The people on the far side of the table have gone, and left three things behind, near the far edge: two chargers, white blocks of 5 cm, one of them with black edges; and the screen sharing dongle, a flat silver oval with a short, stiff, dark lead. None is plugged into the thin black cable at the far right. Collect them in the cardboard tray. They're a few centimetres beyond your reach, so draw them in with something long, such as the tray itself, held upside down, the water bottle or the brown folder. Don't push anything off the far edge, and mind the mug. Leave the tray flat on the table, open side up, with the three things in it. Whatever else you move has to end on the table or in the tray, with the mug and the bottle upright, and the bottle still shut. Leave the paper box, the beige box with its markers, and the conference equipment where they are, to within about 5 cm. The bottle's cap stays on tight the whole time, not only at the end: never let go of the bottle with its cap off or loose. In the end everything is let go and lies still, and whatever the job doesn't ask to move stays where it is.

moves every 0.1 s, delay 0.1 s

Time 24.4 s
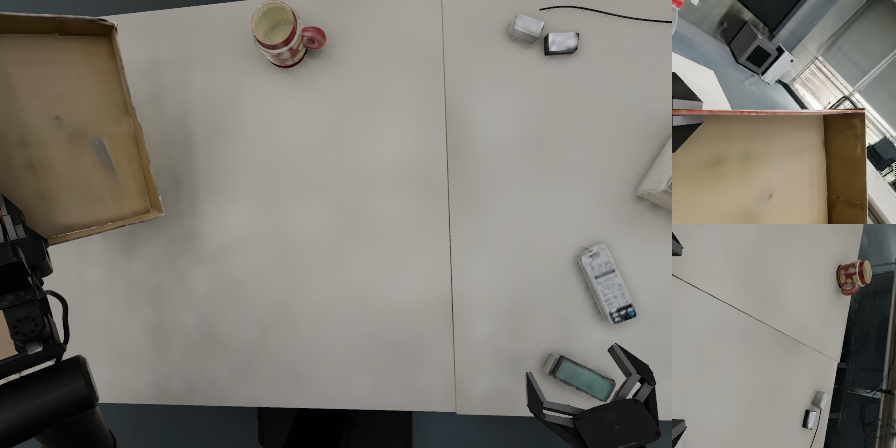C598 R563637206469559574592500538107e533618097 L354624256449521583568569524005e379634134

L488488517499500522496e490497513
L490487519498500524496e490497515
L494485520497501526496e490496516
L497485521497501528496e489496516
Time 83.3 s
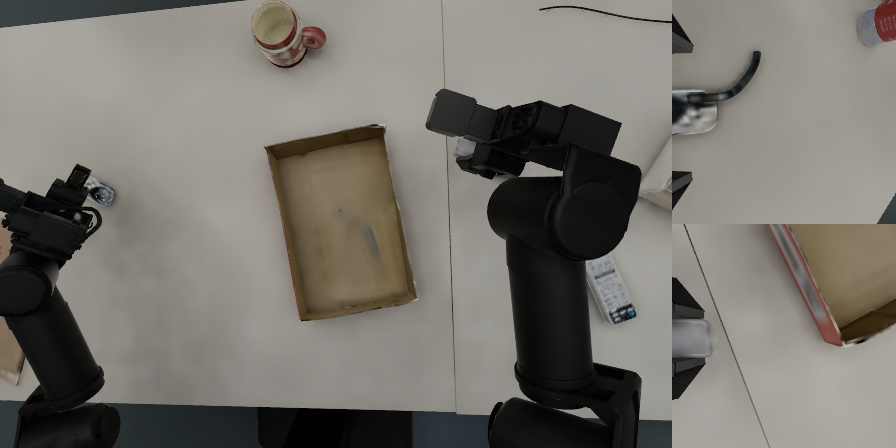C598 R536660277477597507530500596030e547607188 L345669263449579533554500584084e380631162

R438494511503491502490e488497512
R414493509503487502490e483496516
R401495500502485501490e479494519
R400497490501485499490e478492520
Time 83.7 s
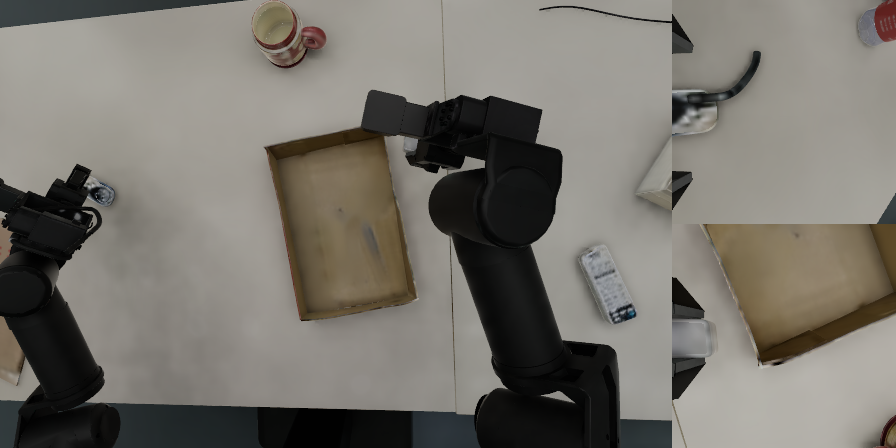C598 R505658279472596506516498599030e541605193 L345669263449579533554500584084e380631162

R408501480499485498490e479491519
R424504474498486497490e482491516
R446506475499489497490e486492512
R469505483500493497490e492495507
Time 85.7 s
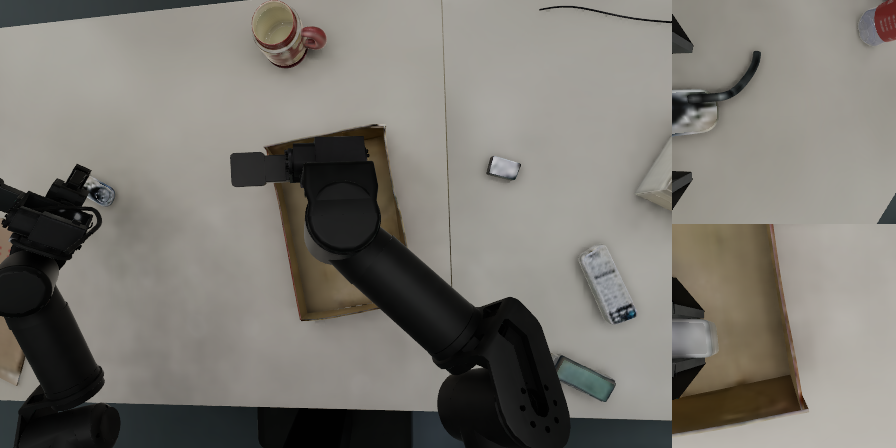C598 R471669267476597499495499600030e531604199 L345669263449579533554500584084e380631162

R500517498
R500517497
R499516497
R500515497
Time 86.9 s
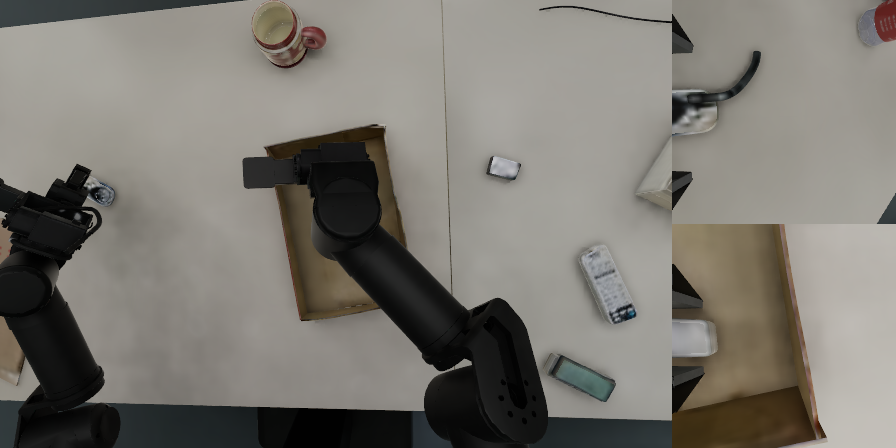C598 R471679267476597499495500600045e527607198 L345669263449579533554500584084e380631162

R501502499
R501502499
R501496499
R500490499
R499486500
R499484502
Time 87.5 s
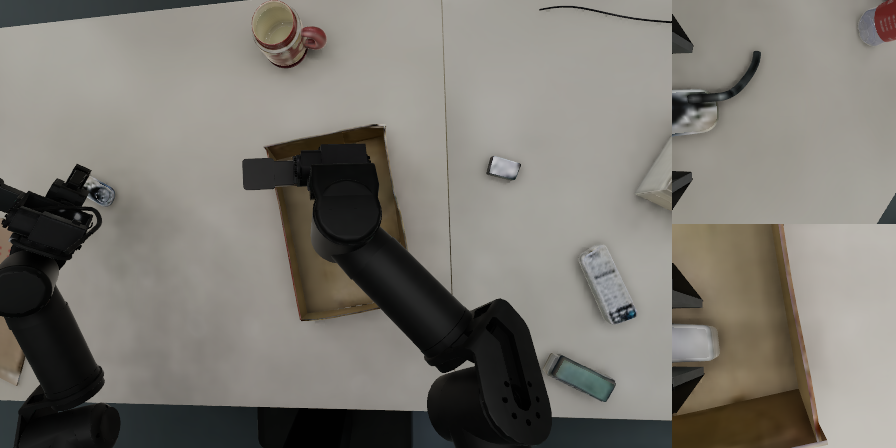C598 R472678266476597498495501600046e528607197 L345669263449579533554500584084e380631162

R500484502
R499483502
R499483502
R500483502
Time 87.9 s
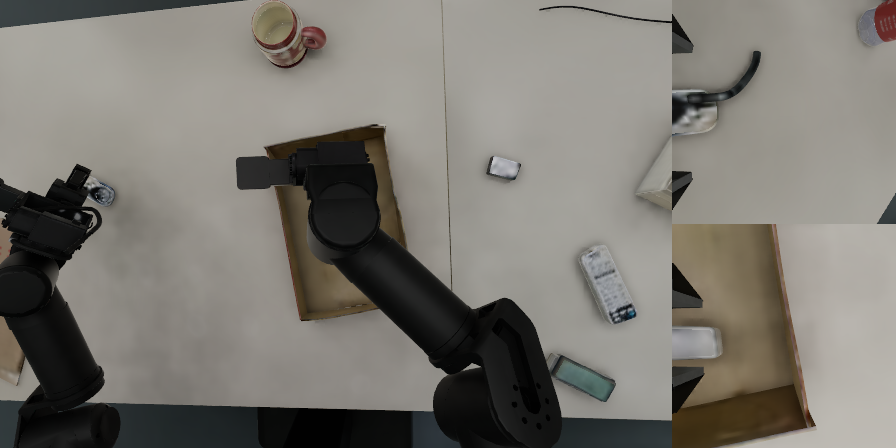C598 R471672266476597498495501600046e530605198 L345669263449579533554500584084e380631162

R501484502
R500484503
R500484503
R501483502
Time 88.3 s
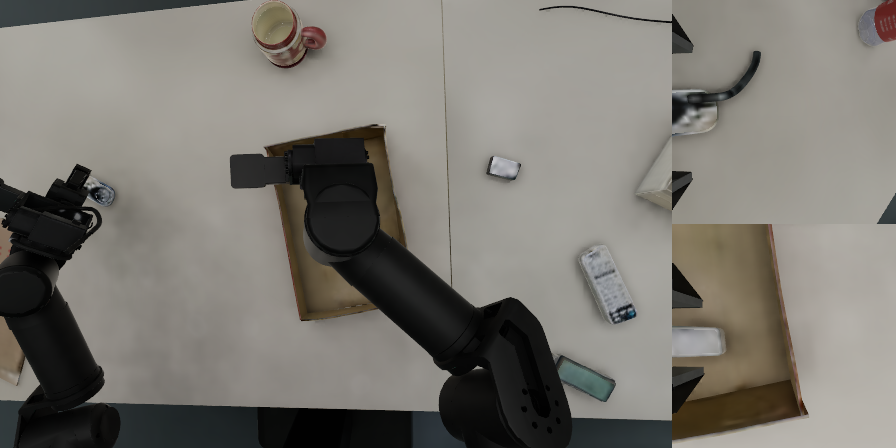C598 R472667266476597498495501600046e532604199 L345669263449579533554500584084e380631162

R503483502501500500540
R504484502501500500540
R506485502500500500529
R507486502500500500510
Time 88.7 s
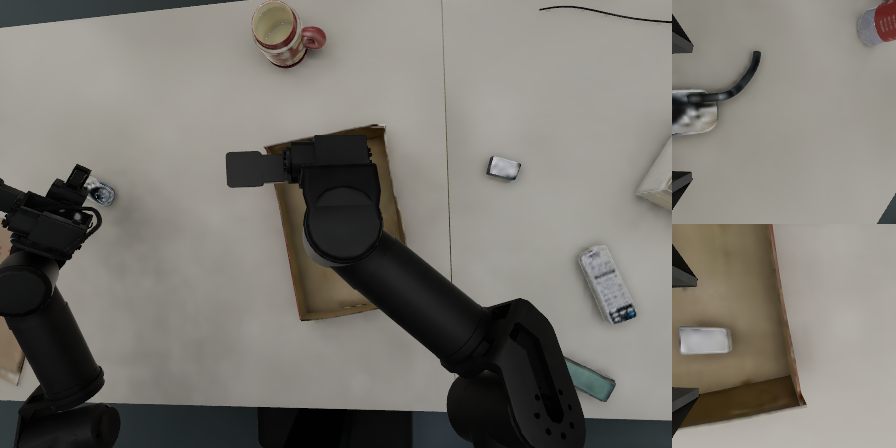C598 R473662266476597498495501600079e533602199 L345669263449579533554500584084e380631162

R504490502
R501495502
R500498501
R500498501
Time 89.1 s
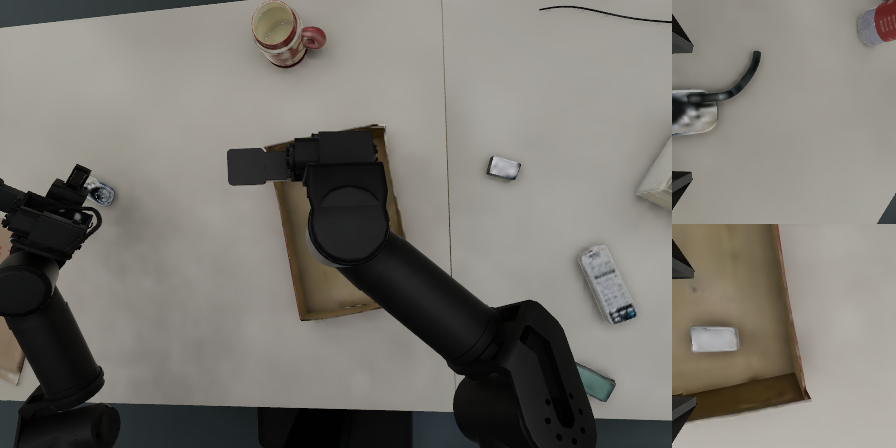C598 R474659267476597498495501600085e535601200 L345669263449579533554500584084e380631162

R500498501
R500498501
R500498501
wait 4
R511503503e505500498
R540511511499504500500e515500493
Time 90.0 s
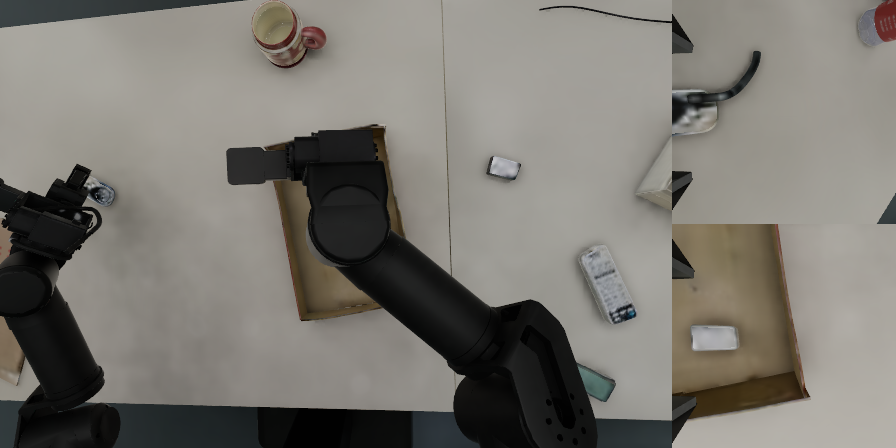C598 R475659267476597498495500600085e536601199 L345669263449579533554500584084e380631162

R580521517498510499500e528499487
R615527517498514499500e538497480
R635525509498516500500e542494476
R641519498499517500500e542491474
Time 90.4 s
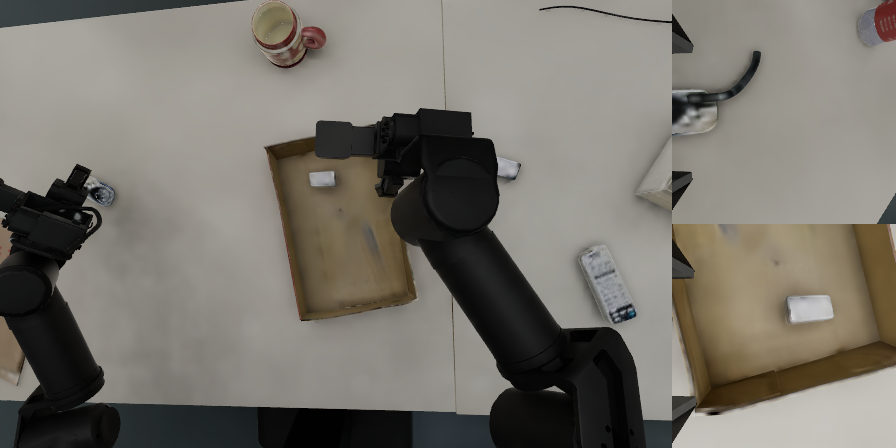C598 R508666274476597500507502600085e547599194 L345669263449579533554500584084e380631162

R631510489501516499500e537489475
R606504485502513499500e529490479
R565501487501508500500e517494486
R526502493500503500500e506498494
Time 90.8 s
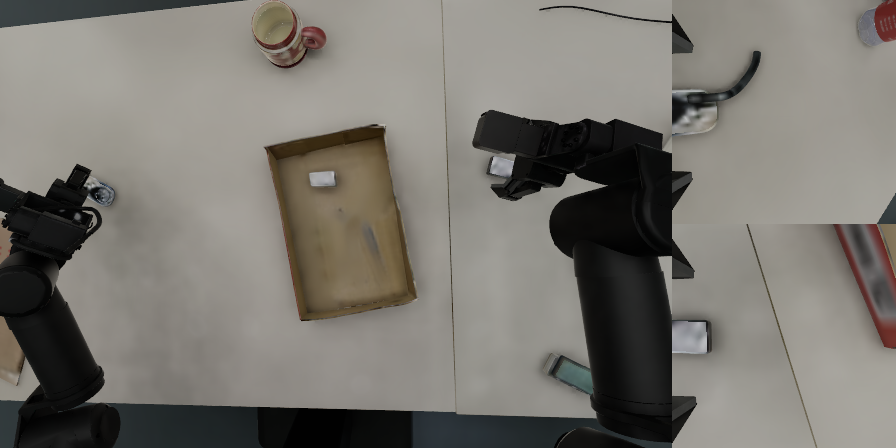C598 R555669273476597506526500597085e560595186 L345669263449579533554500584084e380631162

R504502498
R499502499
R499502499
R499502499
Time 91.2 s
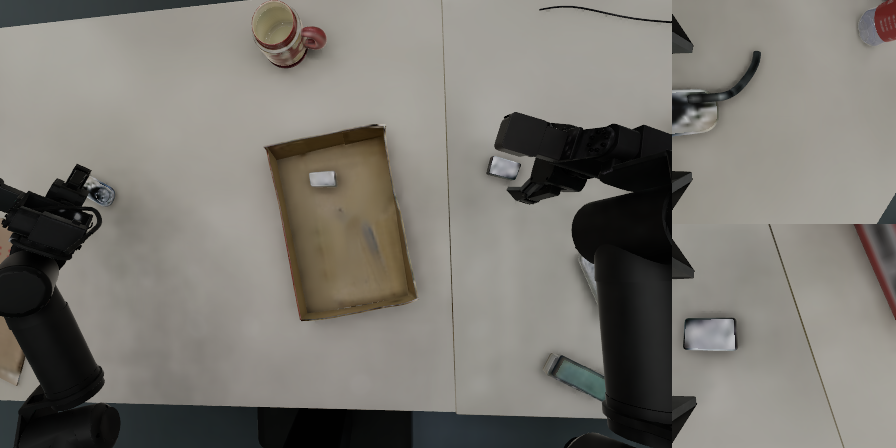C598 R560669272476597506527500596085e562595185 L345669263449579533554500584084e380631162

R499502499
R499502499
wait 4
R498505501500501500494
R497510501500502500494
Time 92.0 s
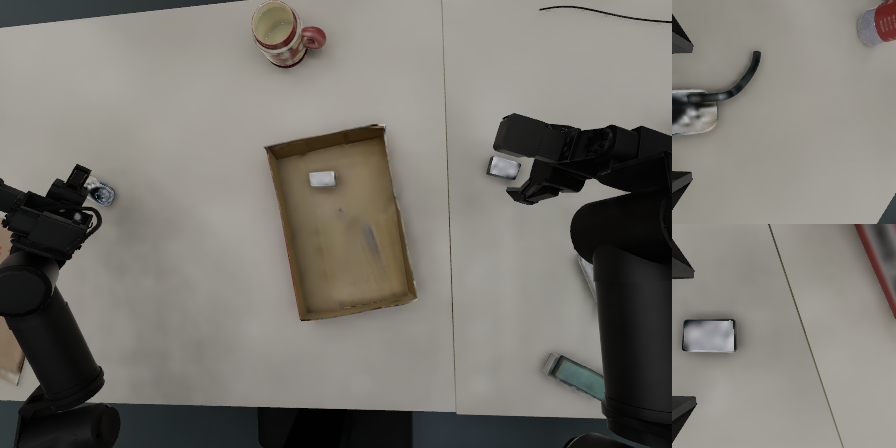C598 R559669272476597507528500596084e561595185 L345669263449579533554500584084e380631162

R497513499500502500490
R498514499500502500493
R498514500500501500489
R498513500499500500492
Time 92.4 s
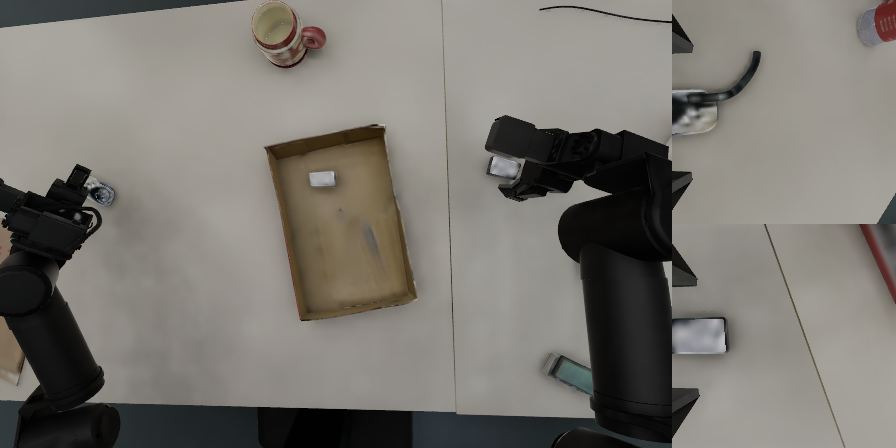C598 R557674272476597508530500596074e560597186 L345669263449579533554500584084e380631162

R499513500499500500488
R499512501500500500492
R500510501501500499495
R500509501
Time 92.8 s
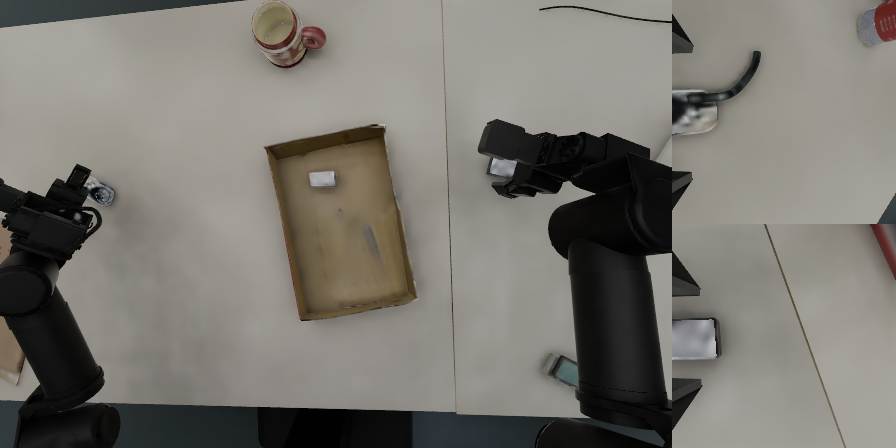C598 R557679272476597507529500596062e557598188 L345669263449579533554500584084e380631162

R500509500
R500508500
R501504501500500500460
R501500501500500500460
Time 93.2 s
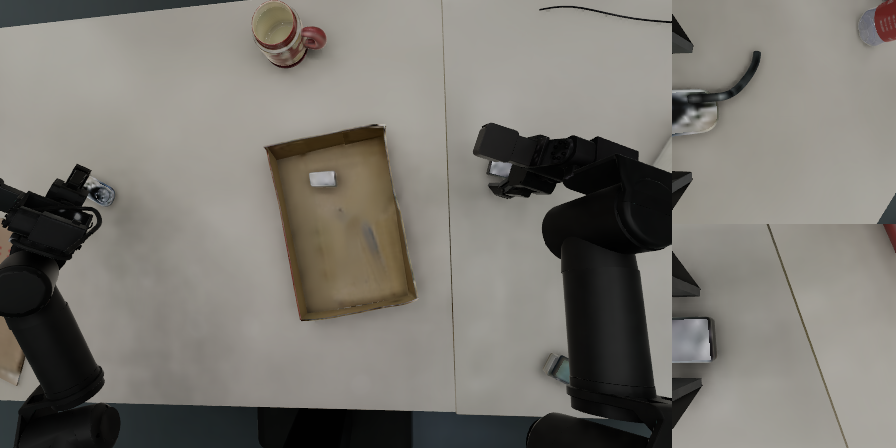C598 R556683272477597507529500596057e555599188 L345669263449579533554500584084e380631162

R501498501500500500460
R501498501500500500467
R501498501500500500467
R501498501500500500467
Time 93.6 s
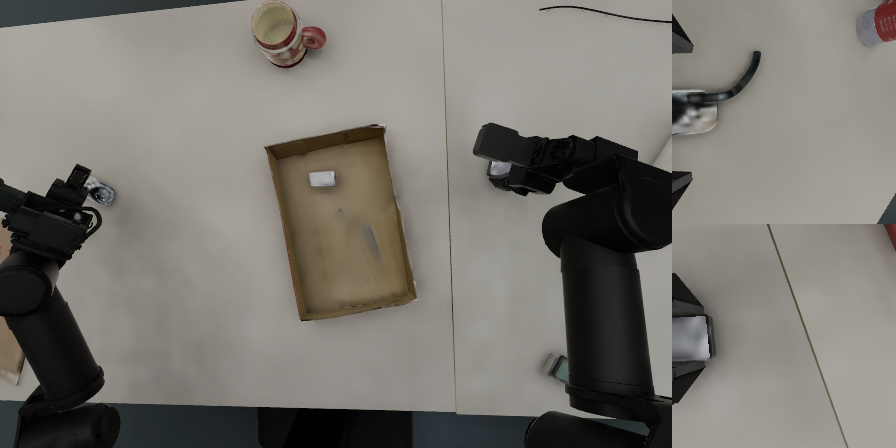C598 R556683272477597507529500596035e555599189 L345669263449579533554500584084e380631162

R501493501
R501488501
R501485501
R500485500
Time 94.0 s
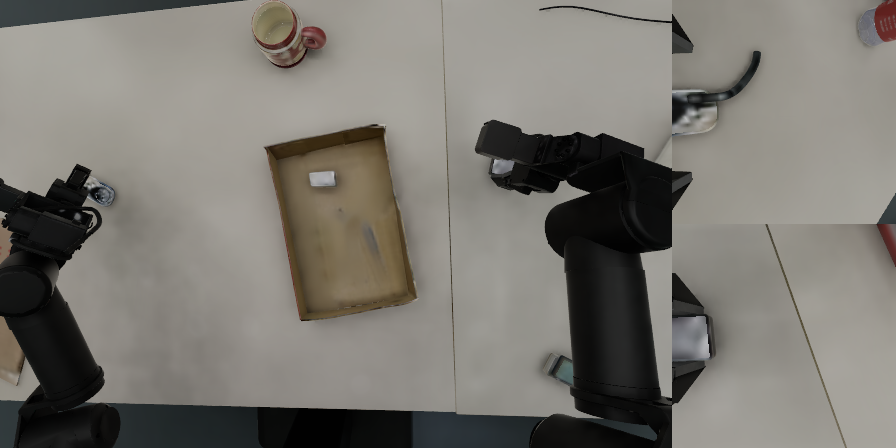C598 R556680272477597507529500596035e556598188 L345669263449579533554500584084e380631162

R500487499
R500487499
R500486499
R500486499
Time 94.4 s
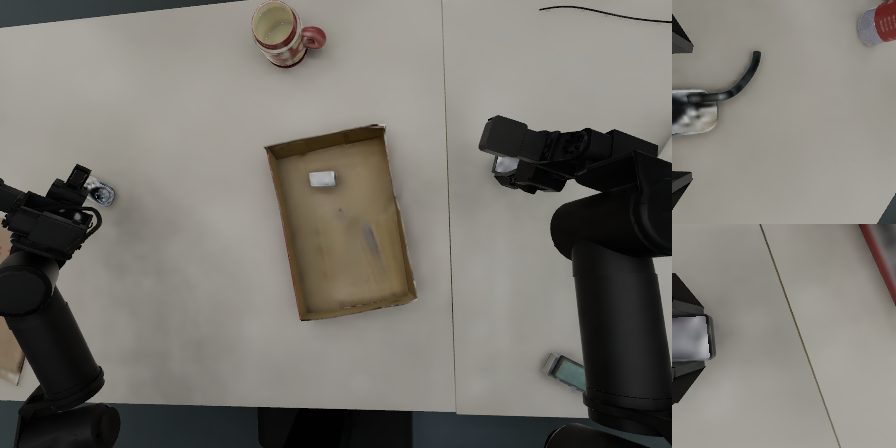C598 R556674272477597507529500596035e559597186 L345669263449579533554500584084e380631162

R499486500
R498487500
R497487500
R496486500
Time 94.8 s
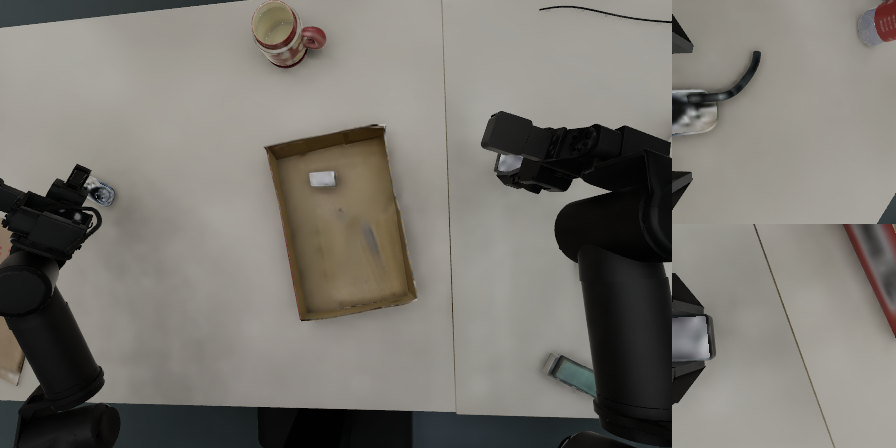C598 R555669272477597507529500596035e561596185 L345669263449579533554500584084e380631162

R494487500
R493488500
R492488499
R492489499
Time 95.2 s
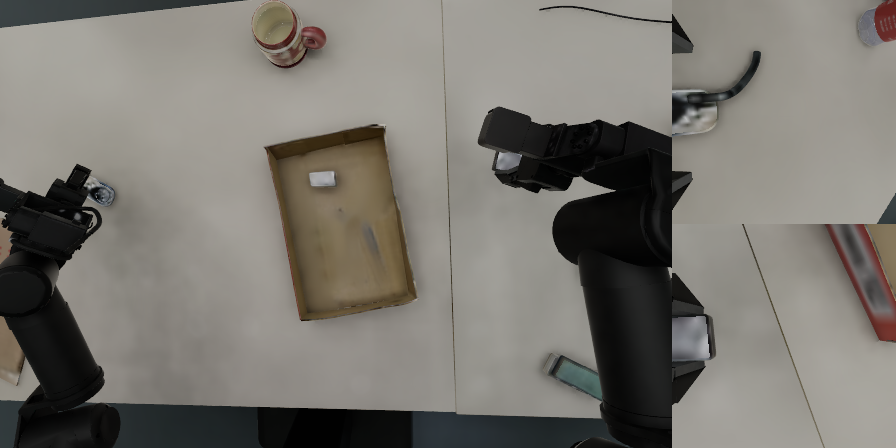C598 R553664272477597507529500596035e563595184 L345669263449579533554500584084e380631162

R495494499
R498498499
hold
hold
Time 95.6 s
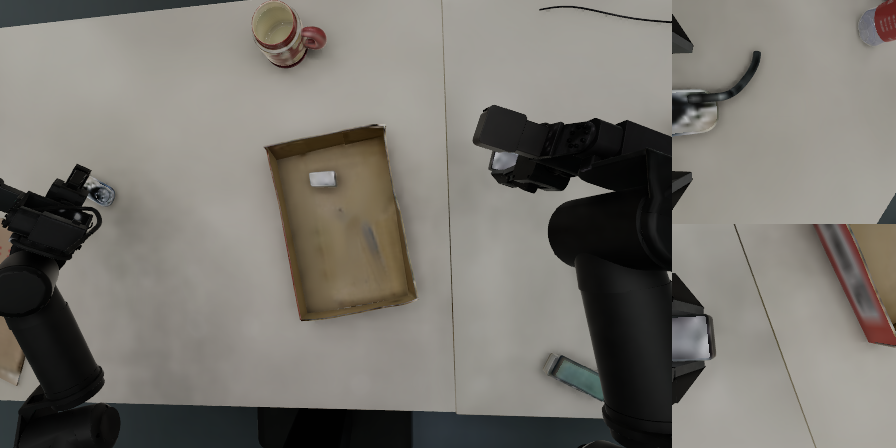C598 R551661272477597507529500596035e562595185 L345669263449579533554500584084e380631162

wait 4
R461502505499494500490e490504509
R375501509499481501490e465511529
R389499508500482502490e469510525
R367489496501476501490e460507529
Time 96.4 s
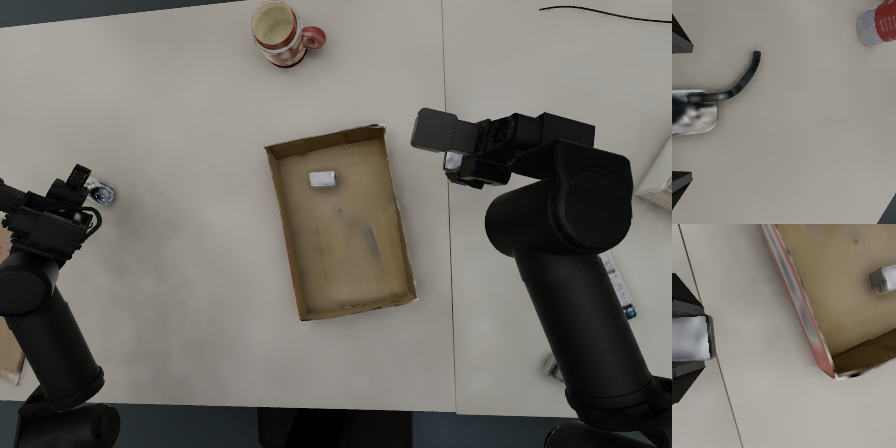C598 R525663273475597502516502599035e556596189 L345669263449579533554500584084e380631162

R388486490502481498490e463502527
R411488490502483501490e473502519
R485496499501497499490
R504499502
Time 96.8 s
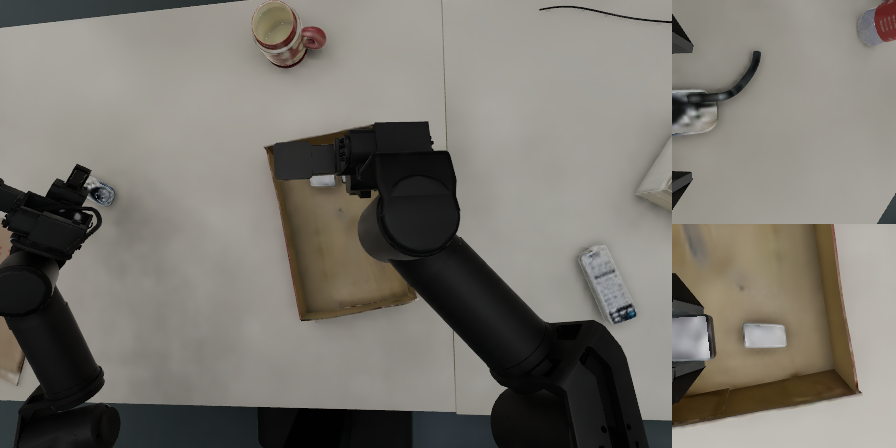C598 R489659268475597498495501600035e544598197 L345669263449579533554500584084e380631162

R501499501
hold
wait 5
R500505501
R500511500
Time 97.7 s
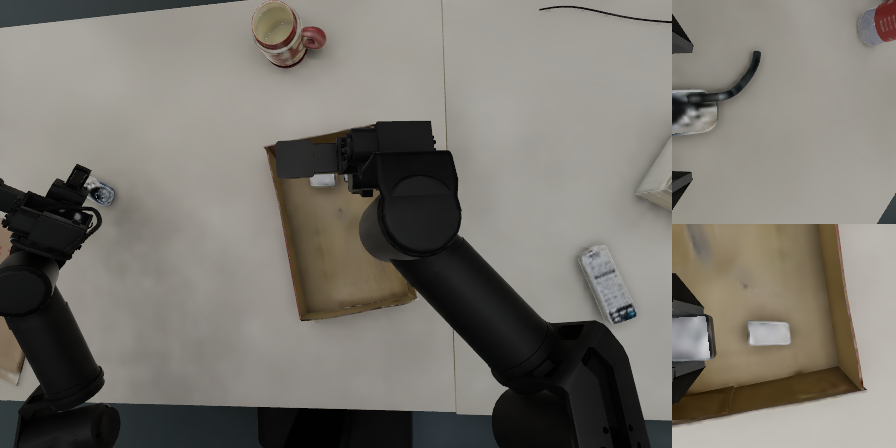C598 R490659269476597499495500600035e545598197 L345669263449579533554500584084e380631162

R500515499
R500517498
R500516499
R500516499
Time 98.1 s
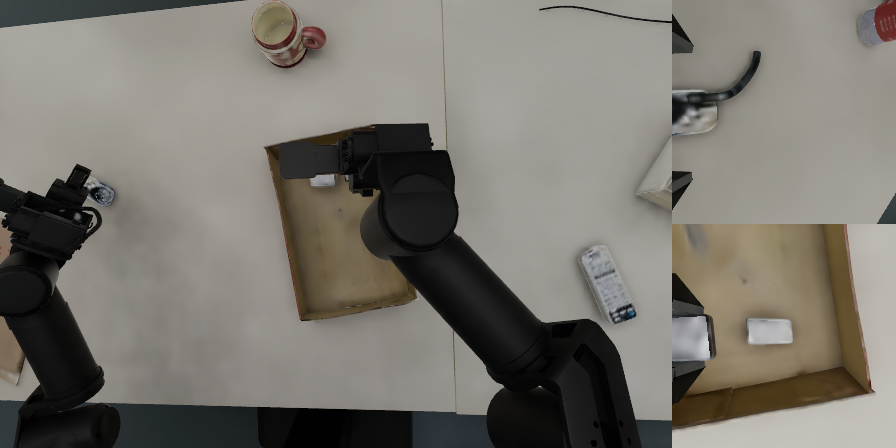C598 R490664269476597499495500600035e543600196 L345669263449579533554500584084e380631162

R500516498
R500516498
R500516498
R500516498
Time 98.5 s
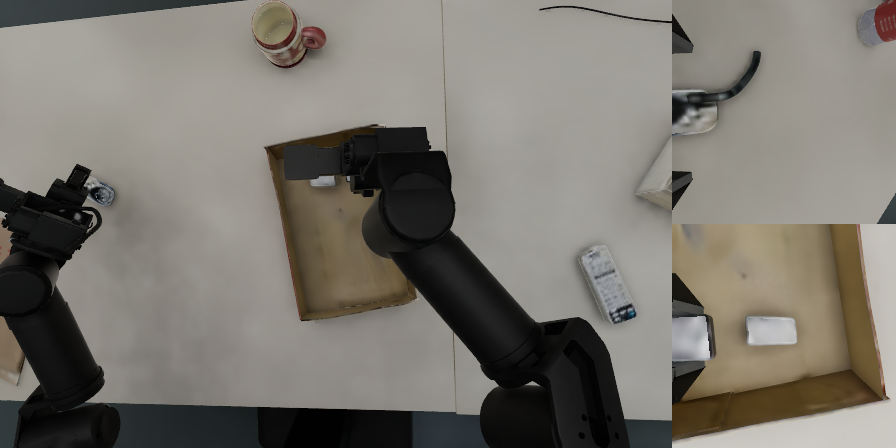C598 R490670270476597499495500600035e542602196 L345669263449579533554500584084e380631162

R500516498
R500516498
R500516498
R500516498
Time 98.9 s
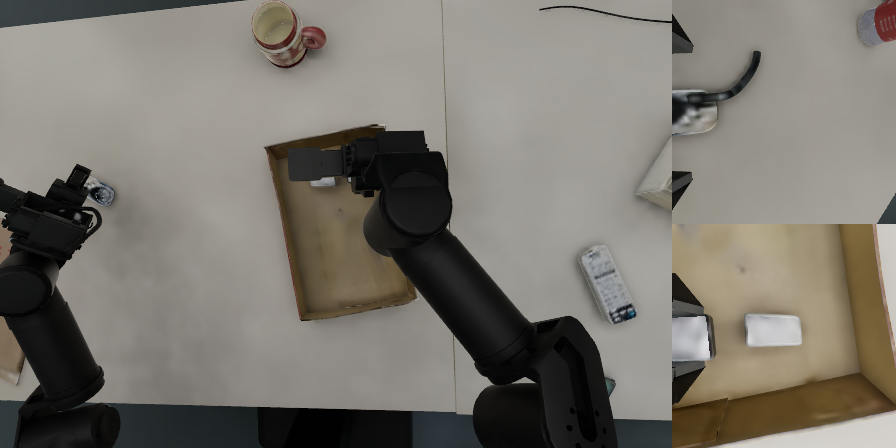C598 R490674270476597499495500600035e540603196 L345669263449579533554500584084e380631162

R500515498
R500513498
R500511498
R500510498
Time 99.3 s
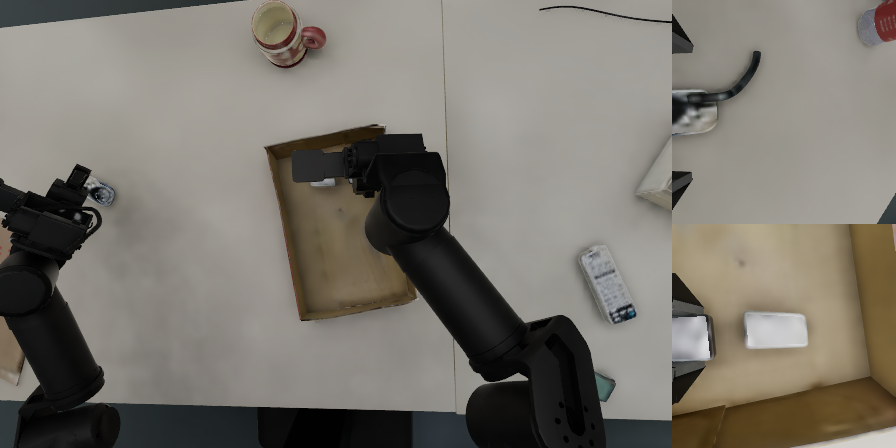C598 R490679269476597499495500600035e539604195 L345669263449579533554500584084e380631162

R500507498500500500518
R500504498500500500518
R499502499499500500516
R500502499499500500506
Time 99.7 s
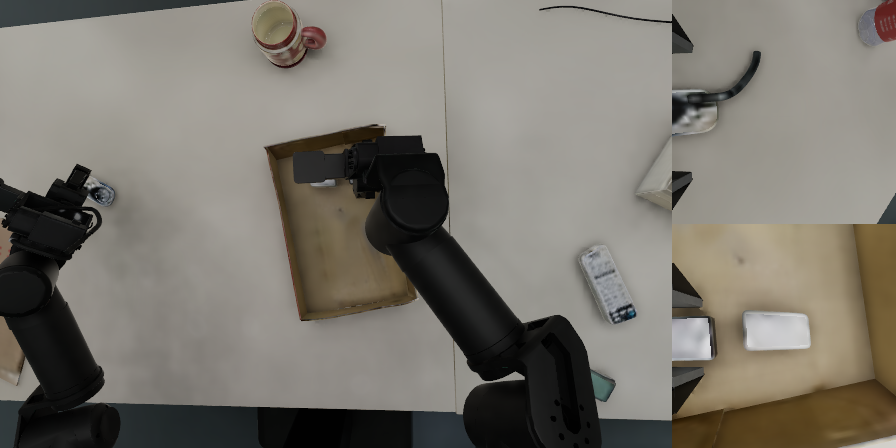C598 R490681269476597499495500600048e538605195 L345669263449579533554500584084e380631162

hold
hold
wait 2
R500495500
R500489500
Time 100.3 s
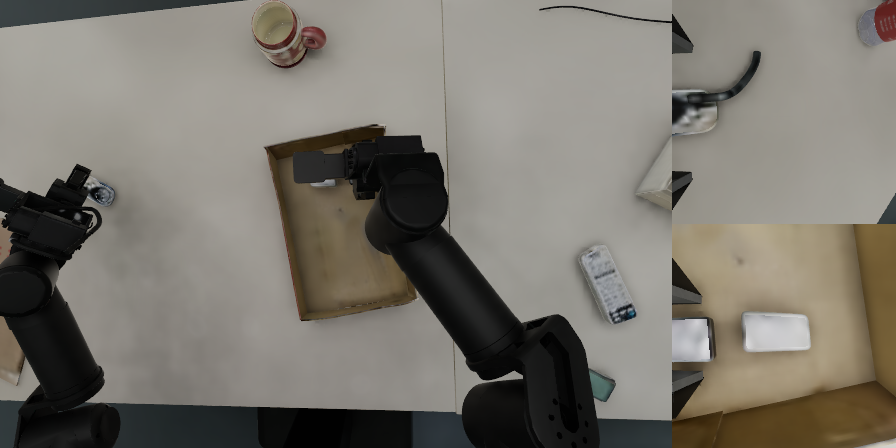C598 R490681269476597498495501600052e538605195 L345669263449579533554500584084e380631162

R500485501
R500484501
R500484501
R499484502
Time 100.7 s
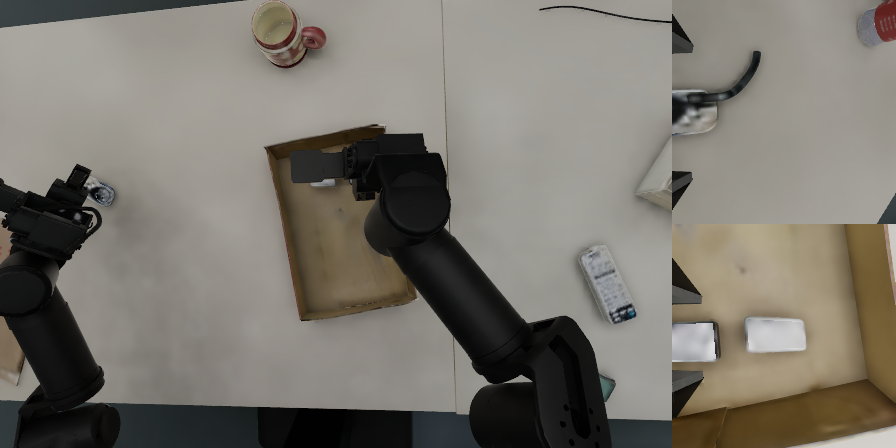C598 R490676269476597498495501600052e540603195 L345669263449579533554500584084e380631162

R499484502
R500484502
R500484501
R500484501
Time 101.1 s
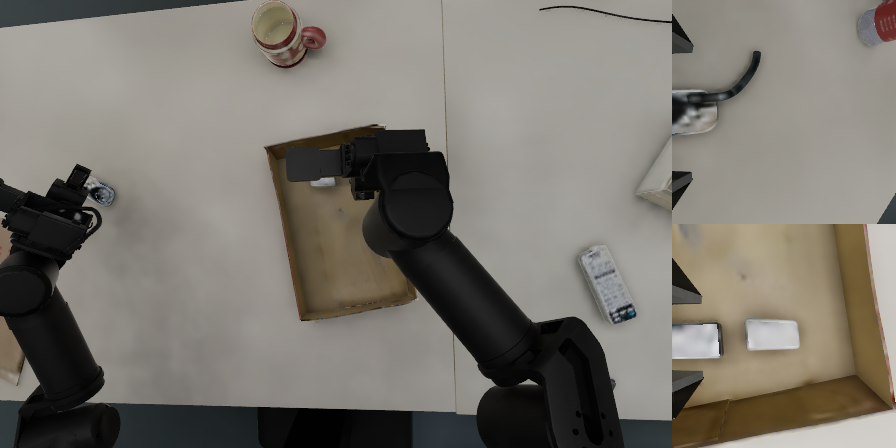C598 R490670269476597498495501600052e542602196 L345669263449579533554500584084e380631162

R500485502
R500485502
R500484502501500500524
R500484501501500500524
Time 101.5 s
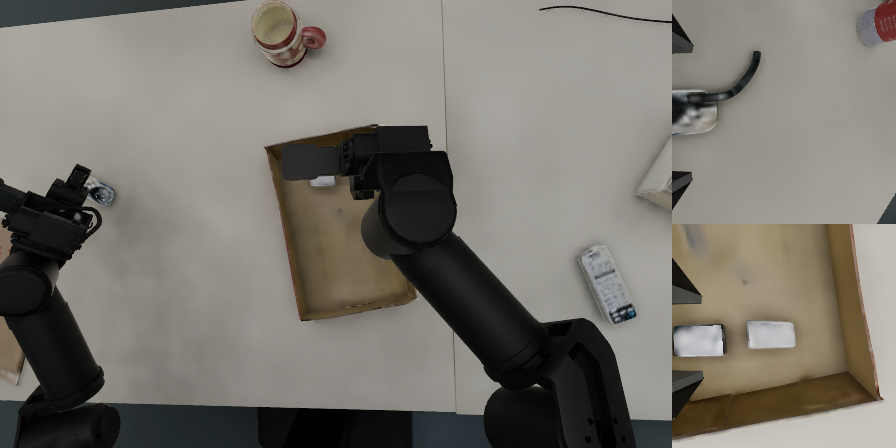C598 R490665269476597498495501600055e543600196 L345669263449579533554500584084e380631162

R500484501501500500517
R500484502501500500505
R500490502
R500495502
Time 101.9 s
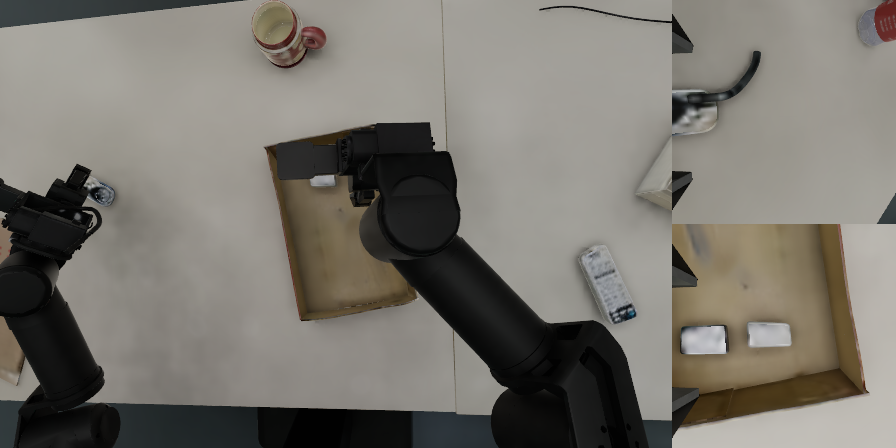C598 R490660269476597498495500600075e545598197 L345669263449579533554500584084e380631162

hold
hold
R520498502498503499500e507495499
R569492505493512497500e523482496
R624481504488522495500e541467489
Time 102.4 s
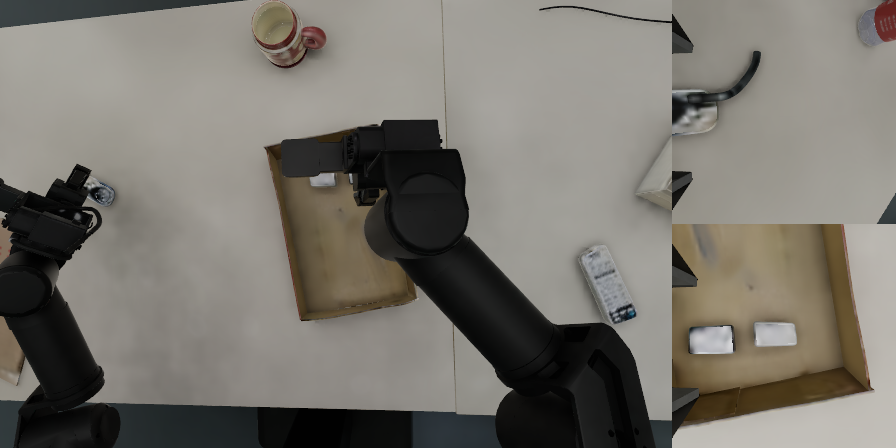C598 R496659269476597496498503600075e548596196 L345669263449579533554500584084e380631162

R651466498488528496500e548459482
R637458491492528499500e543461479
R592467489496520500500e528473483
R538485494498508500500e511489493
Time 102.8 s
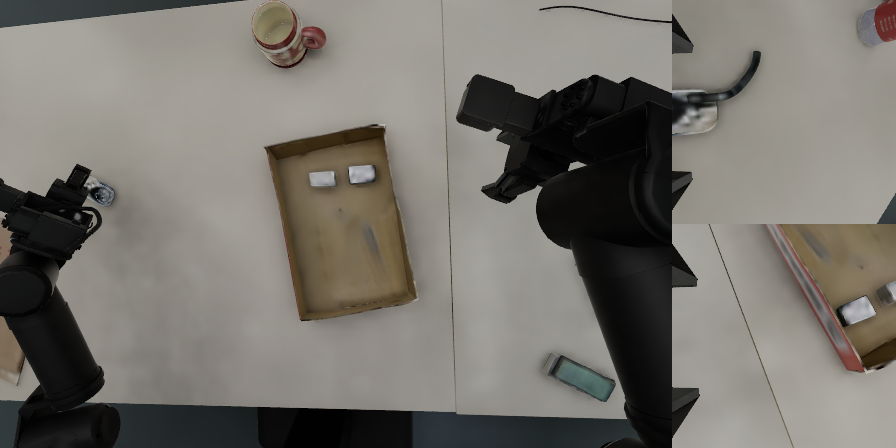C598 R548646268477597490533517593075e563583191 L345669263449579533554500584084e380631162

R506497499
hold
hold
hold
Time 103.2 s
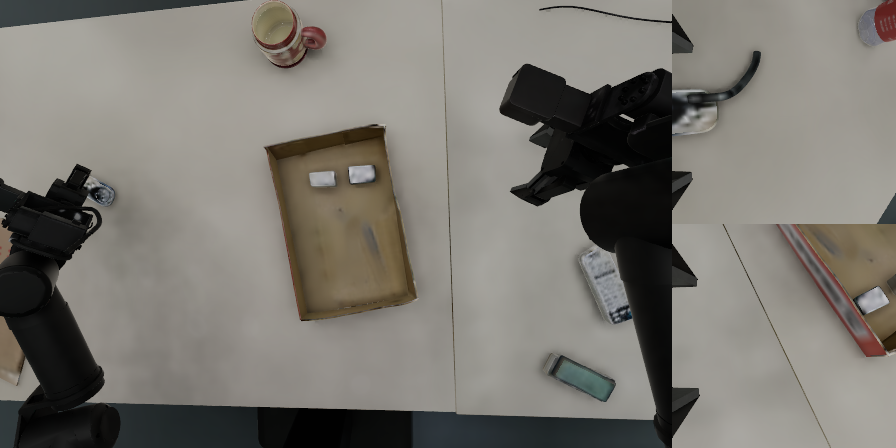C598 R554644268476597489536519591075e565581189 L345669263449579533554500584084e381631162

hold
L500505500500499500500
L500511500500497500500
L501514499500495500493
L502514500500495500493
L501513501500498500491e495498501
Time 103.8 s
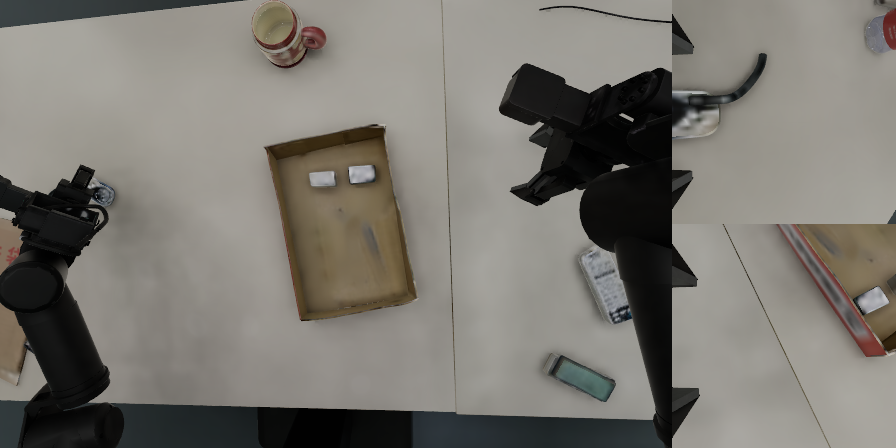C598 R554644268476597489536519591075e565581189 L345673262447579531549500587081e382631163

L501513501499500500495e490498500
L497513500499500501494
L499514500
L498512501
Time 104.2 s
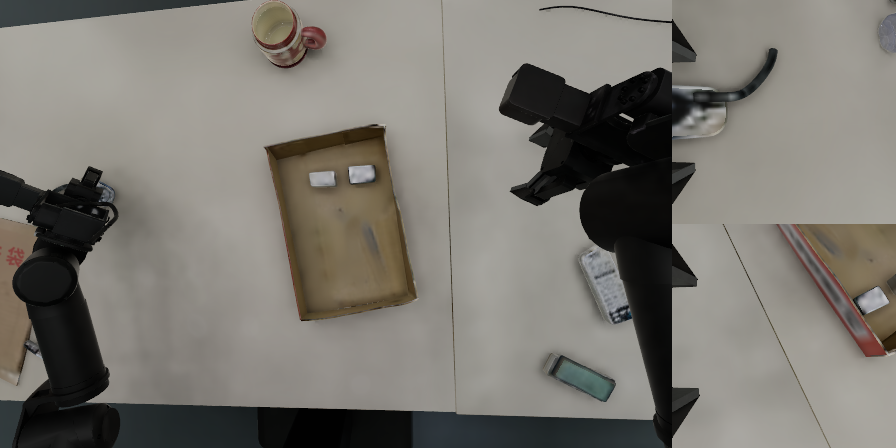C598 R554644268476597489536519591075e565581189 L345678263446579530548500588073e380630163

L498511501
L498509501e491497501
L499508500e490497500
L498504500499501501460
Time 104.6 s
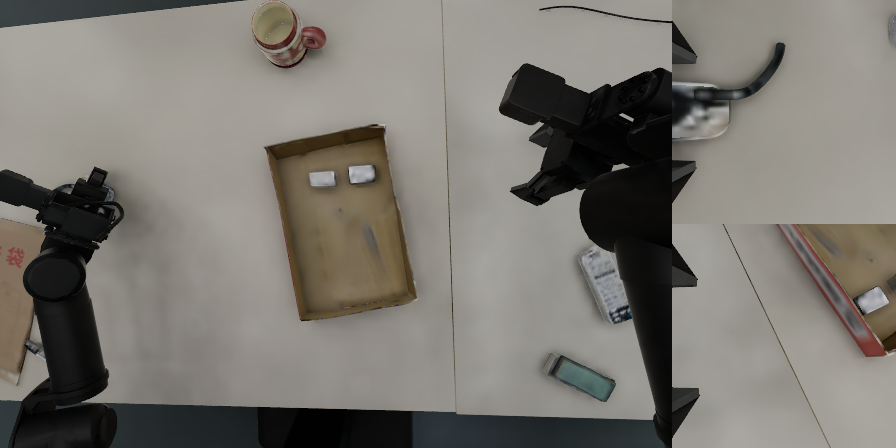C598 R554644268476597489536519591075e565581189 L345683263447579530548499588072e379630163

L500502500500501500460
L499499501500500500460
L500501499500500500460
L500501499500500500460
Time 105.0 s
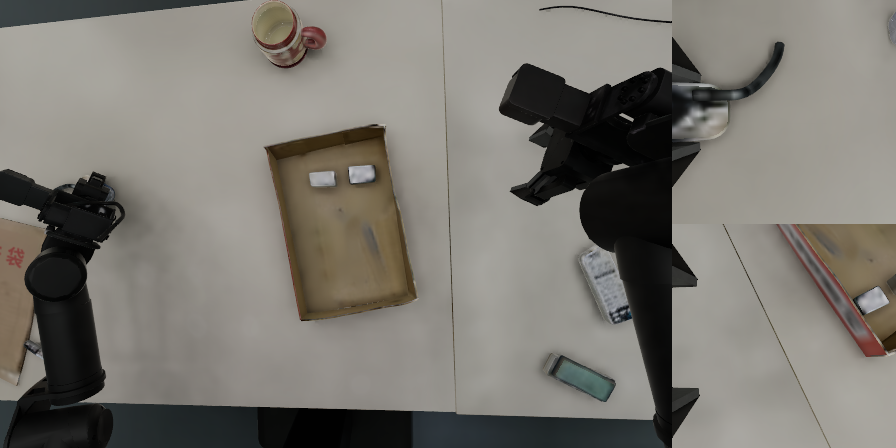C598 R554644268476597489536519591075e565581189 L344683263446579530548500588046e378630163

L500501499500500500460
L500495499
L500489499
L498485501
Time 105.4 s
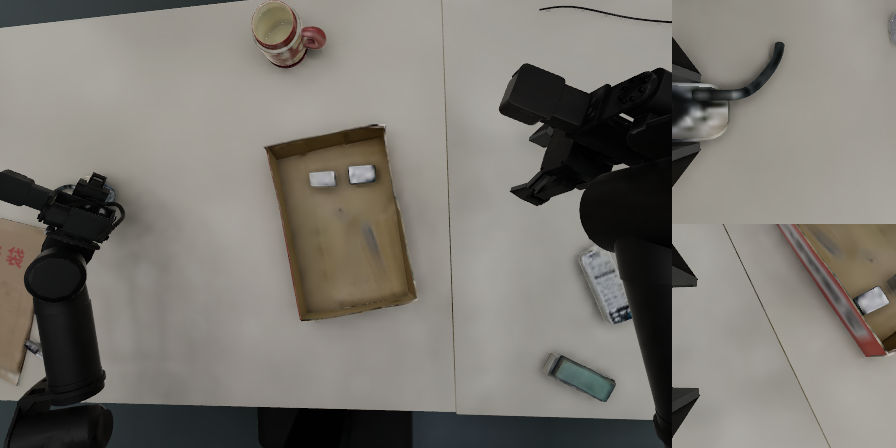C598 R554644268476597489536519591075e565581189 L345682263447579530548500587046e378630163

L498484501
L499484501500506500490
L499483502501513500490
L497483501501515501490
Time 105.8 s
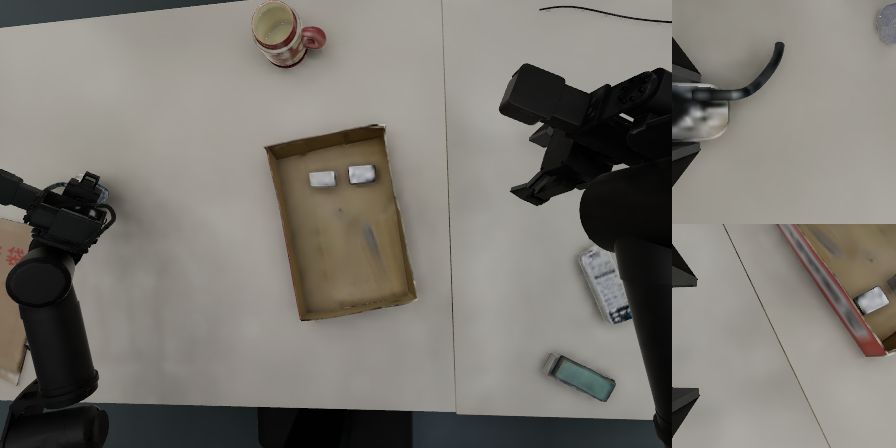C598 R554644268476597489536519591075e565581189 L345677263449580533554500584046e375629162

L498484500500515501490
L500485500500516501490
L500484500501516501490
L501485499501516500490
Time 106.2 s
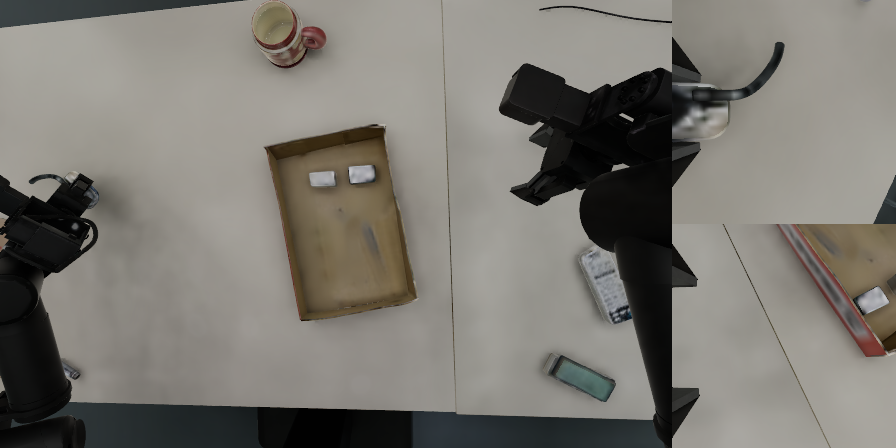C598 R554644268476597489536519591075e565581189 L346671264458579544572500569046e366627158

L502485499500515500490
L504485499500515501490
L506486500501516501490
L507487499500516501490
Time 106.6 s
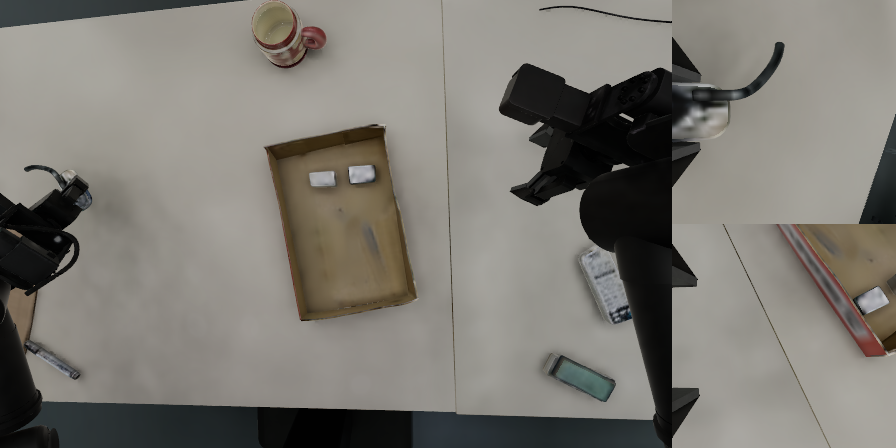C598 R554644268476597489536519591075e565581189 L348666263469579553586499551046e358623155

L507488498500516501490
L504492499501509501490
L500497499
hold
